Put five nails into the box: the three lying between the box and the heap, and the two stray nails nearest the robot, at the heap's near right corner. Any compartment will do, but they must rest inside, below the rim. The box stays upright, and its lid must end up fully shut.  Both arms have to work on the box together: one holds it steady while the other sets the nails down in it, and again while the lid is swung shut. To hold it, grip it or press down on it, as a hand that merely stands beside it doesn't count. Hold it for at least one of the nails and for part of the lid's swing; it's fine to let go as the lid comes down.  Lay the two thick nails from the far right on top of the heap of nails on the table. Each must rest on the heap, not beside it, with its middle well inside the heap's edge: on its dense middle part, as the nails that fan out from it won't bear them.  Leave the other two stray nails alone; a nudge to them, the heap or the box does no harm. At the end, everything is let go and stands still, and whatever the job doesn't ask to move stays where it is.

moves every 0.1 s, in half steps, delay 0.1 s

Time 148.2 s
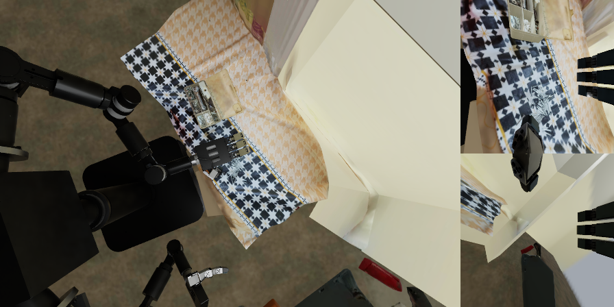C587 R498750132586539534462503593114e416747103 L493776252492600496553507584114e397720296

L419520377481500546500e491470417
L434508404484502533500e492476443
L458502441490502519500e494486466
L486500478497500508500e498494486
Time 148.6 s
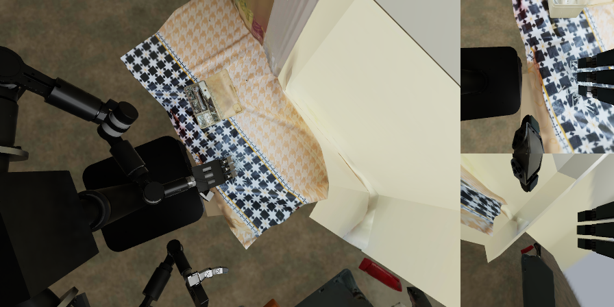C587 R498750132586539534462503593114e416747103 L477779227462591484547534581114e396714280

hold
hold
hold
hold
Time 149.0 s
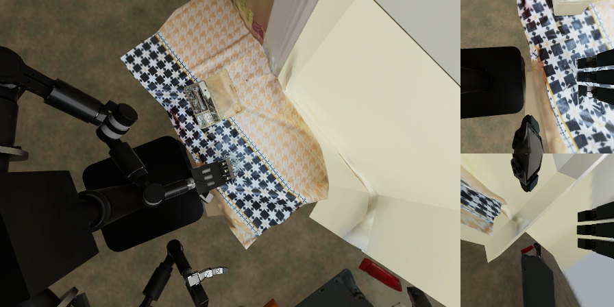C587 R498750132586539534462503593114e416747103 L476780227461591484546535582114e395714278

L490510498
L483518496
L482520495500500497500
L483520496
L486522496
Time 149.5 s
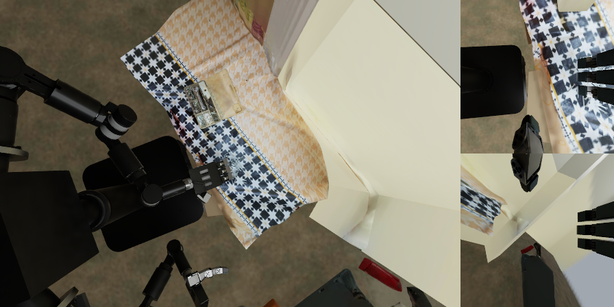C587 R498750132586539534462503593114e416747103 L473784226462591483546534582114e394716278

L490524495
L491526492
L493516495
L496506498
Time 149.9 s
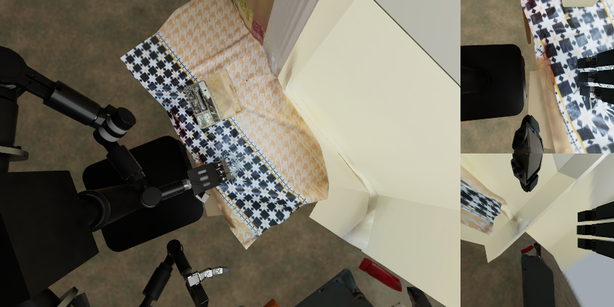C587 R498750132586539534462503593114e416747103 L472788226463591484546533582114e392716277

L499504498
L491502508498504501500
L482502516
L488504516501502502500
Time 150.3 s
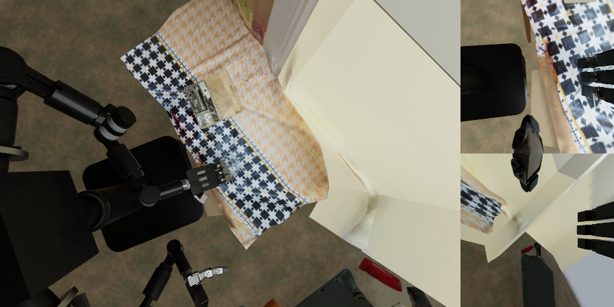C587 R498750132586539534462503593114e416747103 L470788226462591484548535581114e392718279

L488504516501504502500
L483502520500506500500
L488504516
L488502516
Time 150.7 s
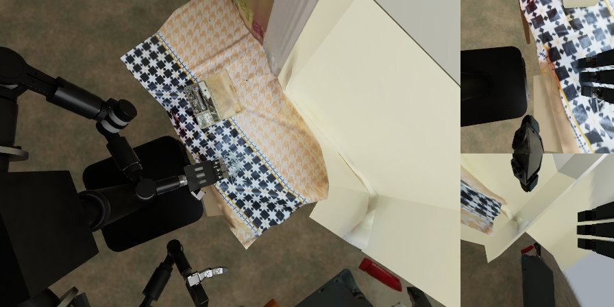C587 R498750132586539534462503593114e416747103 L468788229462591485551534579114e391722286

L483502520501504502500
L488502516
L488502516500504500500
L483502520
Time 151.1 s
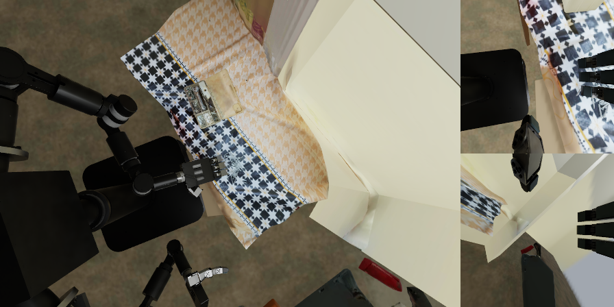C587 R498750132586539534462503593114e416747103 L465788232461591486552534578114e390725291

L481504524500504500500
L488502516
L487504519501504502500
L484502522501506502500
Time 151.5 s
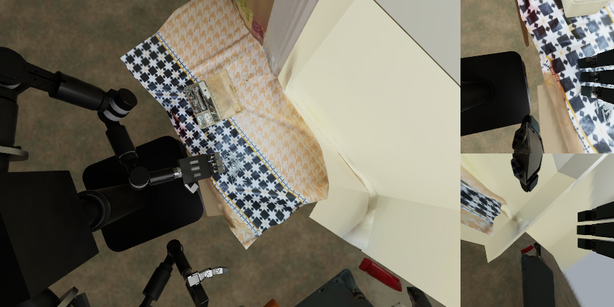C587 R498750132586539534462503593114e416747103 L462788237461591488555534576114e389728299

L483502523500506500500
L488502516
L486502518501502502500
L483502520501504502500
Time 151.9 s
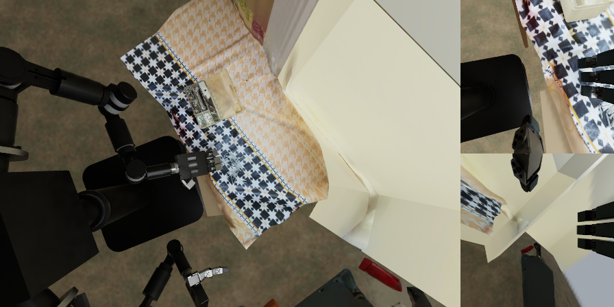C587 R498750132586539534462503593114e416747103 L459788240460591489558534574114e389729305

L483502523500506500500
L489502518
L489502518500502500500
L483502520501504502500
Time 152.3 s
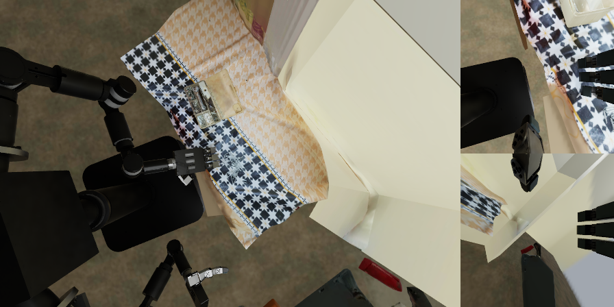C587 R498750132586539534462503593114e416747103 L456788244460591490560534572114e388730311

L482502521501506502500
L488502516
L487504519500504500500
L484502522
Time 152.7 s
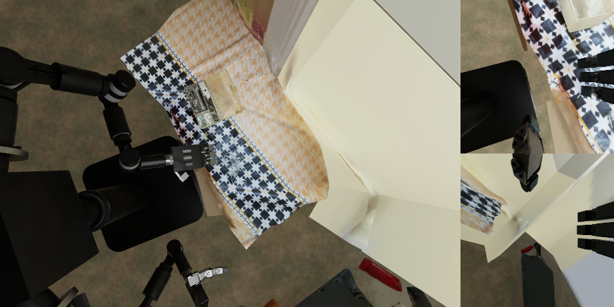C587 R498750132586539534462503593114e416747103 L453788248460591491562534571114e387730316

L483502526501504502500
L481502524501506502500
L483502523500506500500
L486502520
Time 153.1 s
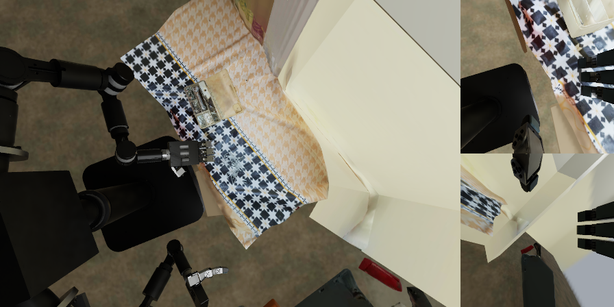C587 R498750132586539534462503593114e416747103 L449788252459591493565534568114e386730323

L487502519501504502500
L492502512
L500496506e494502505
L505490506e497500503
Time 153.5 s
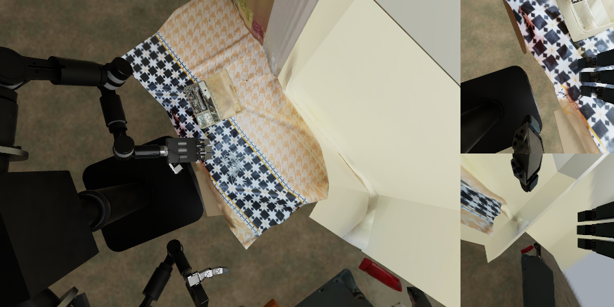C587 R498750132586539534462503593114e416747103 L447788255459591495567534566114e385730327

L505480503
L505470503
L504472502499500498483
L503480500499500498483
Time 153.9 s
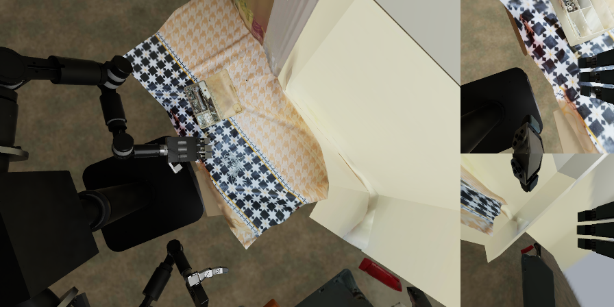C587 R498750132586539534462503593114e416747103 L448783256459591495566534567096e386729328

L501484502500500500485
L500482500500500500483
L500490500
hold
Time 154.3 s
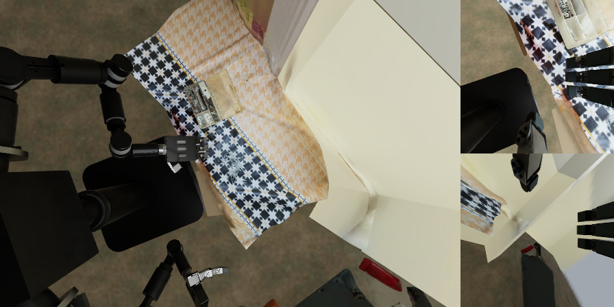C587 R498750132586539534462503593114e416747103 L448780256459591495566534566081e387728328

hold
hold
L506502500502498499500e499502493
L517508501500492494500e495508483
L528516502501484489500e489514470
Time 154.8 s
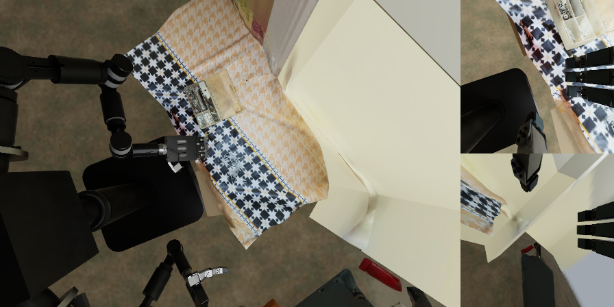C587 R498750132586539534462503593114e416747103 L449780257460591494566533568081e386729327

L537522502504480486500e483520456
L540522503505480482500e476524449
L534520502506480479500e472524444
L528518502507482478500e470522441
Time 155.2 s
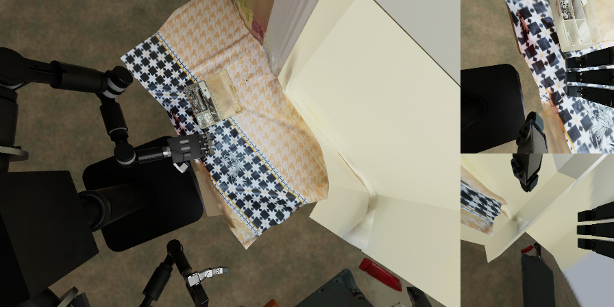C587 R498750132586539534462503593114e416747103 L458785258475596492557522579081e382733317

L521516497510486478500e468518443
L512510492508490479500e468516446
L505504490507492483500e472512456
L501504492507496486500e480508465
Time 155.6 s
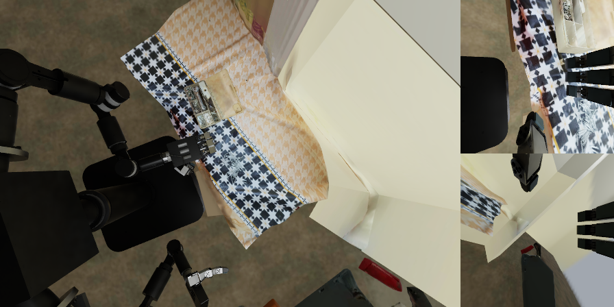C587 R498750132586539534462503593114e416747103 L461787257489599495553510584081e376737307

L501500492503498492500e487504479
Le496502493
hold
hold
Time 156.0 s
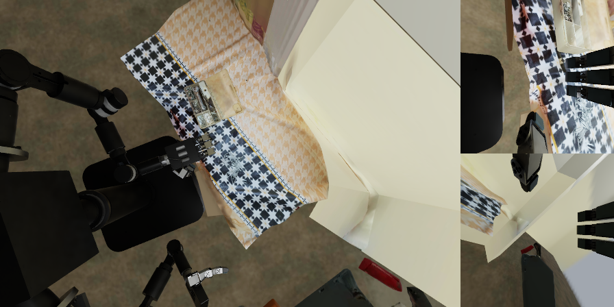C587 R498750132586539534462503593114e416747103 L462788256494600497552506585081e374737302

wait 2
L496508493
L491514484
L490516480
L490516480
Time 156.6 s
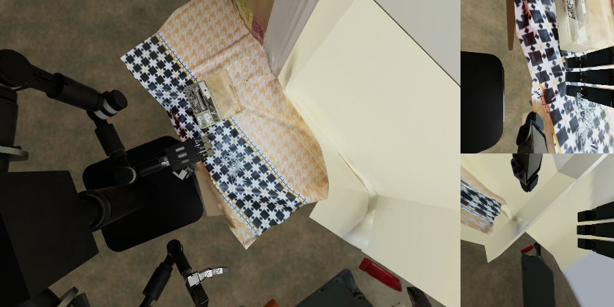C587 R498750132586539534462503593114e416747103 L461790254494600497551506586081e373737300

L491514481502502499500
L491518487
L489524491
L489524494
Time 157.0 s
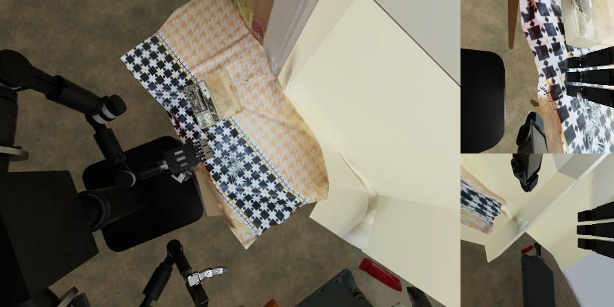C587 R498750132586539534462503593114e416747103 L459794251495600498551505586081e372737296

L493512495
L497504500
L491502502498512501500
L484502506498524501500
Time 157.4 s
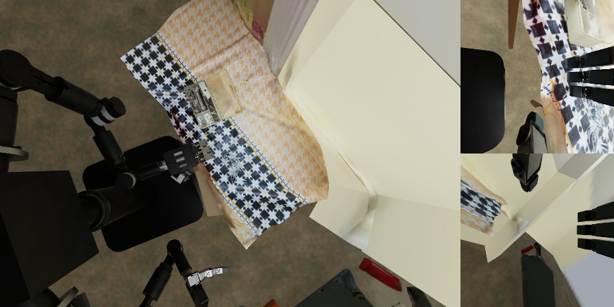C587 R498750132586539534462503593114e416747103 L457795249495600497555506583081e371738299

L482504510501528502500
L482504513501530502500
L485502513500528500500
L486504512500528500500
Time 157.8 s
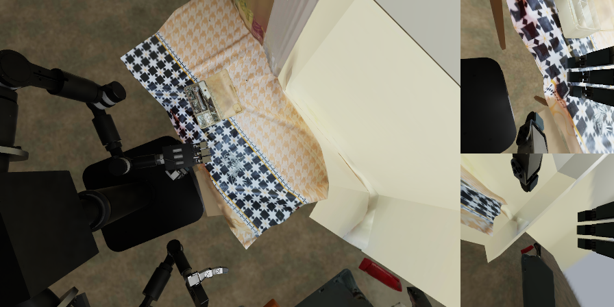C587 R498750132586539534462503593114e416747103 L454795251494600499570505571081e371739313

L486502512500528500500
L488502513501528502500
L490504506501516502500
L489502496
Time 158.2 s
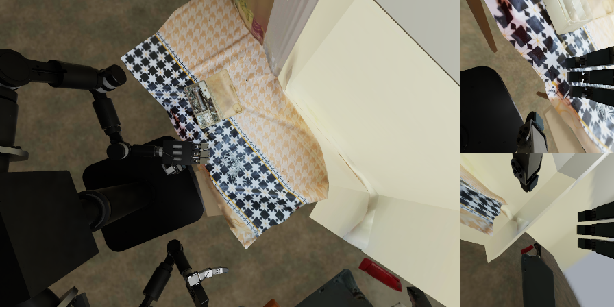C587 R498750132586539534462503593114e416747103 L452795254494600500583505556081e372737327

L490500495
L493502495
L499496498
L504488502
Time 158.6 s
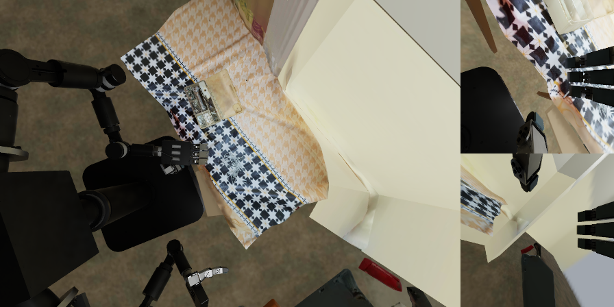C587 R498750132586539534462503593114e416747103 L451795253494600500583505556081e372736328

L508478503
L508468503
L516466500500500500491
L527468497500500500491
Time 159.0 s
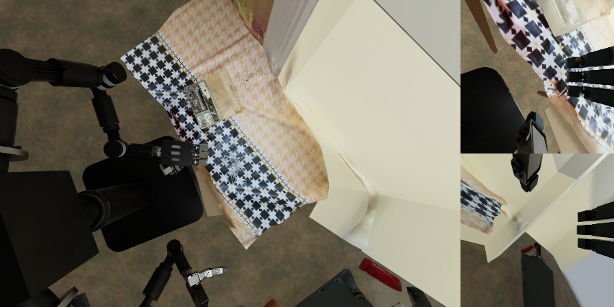C587 R498750132586539534462503593114e416747103 L451791253493600500583506555075e374735330

L517482498
L504496499
hold
hold
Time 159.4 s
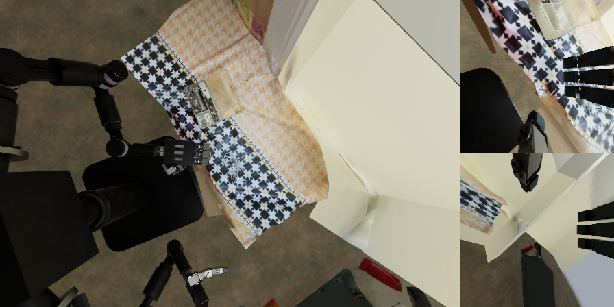C587 R498750132586539534462503593114e416747103 L455787253494600500583505556071e375735329

hold
L508508501499496493495
L517516504501492486495
L518516505502492485500
L511508501501494492500
L508508501501494492496
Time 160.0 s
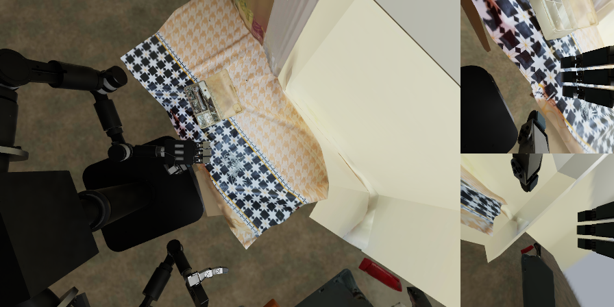C587 R498750132586539534462503593114e416747103 L458790254502600500580499560065e374736325

L513512502499494490500
L513514502501494489500
L511512501501494489500
L508506501502496493500
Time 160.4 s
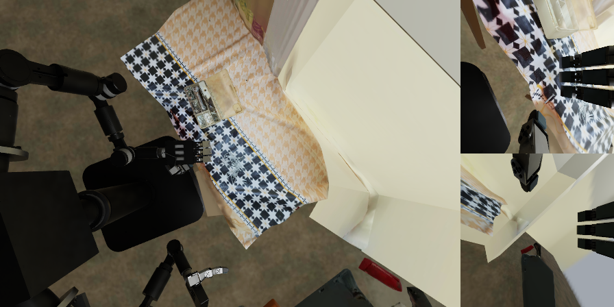C587 R498750132586539534462503593114e416747103 L460792254509600500577493563060e372738320

L508506501500496494495
L508508501499496493495
L508508501500496494500
L508506501500496494500
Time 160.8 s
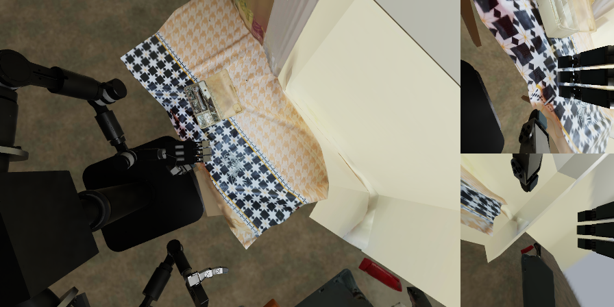C587 R498750132586539534462503593114e416747103 L462794254514599501575489565054e372739315

L506504500500496494500
L506504500500498494500
L506506500500498494500
L506506500
